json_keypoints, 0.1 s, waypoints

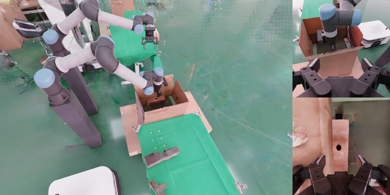R 784 -272 87, 0 0 -100, -3 -100 0, 63. L 796 1 403, -20 -74 -65, -97 26 0, 85. Camera 430 -1066 1187, 18 57 -80, 96 -30 0
{"right": {"points": [784.1, -271.1, 207.0, 785.5, -230.0, 86.8, 782.7, -313.2, 87.2]}, "left": {"points": [820.2, 89.2, 481.0, 745.4, 14.7, 403.5, 846.5, -12.7, 403.1]}}

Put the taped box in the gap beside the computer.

{"right": {"points": [782.2, -301.6, 319.2, 783.4, -260.2, 199.1, 781.0, -343.6, 199.3]}, "left": {"points": [820.7, 89.8, 481.9, 745.9, 15.1, 404.7, 847.2, -12.4, 404.4]}}
